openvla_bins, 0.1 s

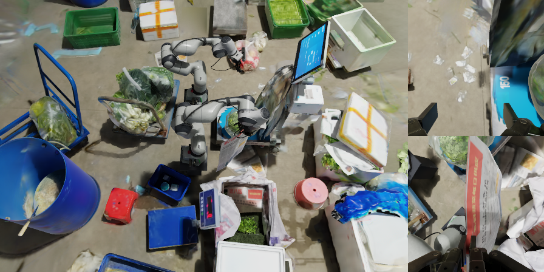R 258 -30 1854, -26 30 92, 66 75 -5, 8. L 311 -579 2270, 43 40 81, -4 90 -43, 88. Camera 2413, 1 -45 -89

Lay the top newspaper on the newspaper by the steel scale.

125 130 134 129 124 125 0 128 128 128 128 128 128 255
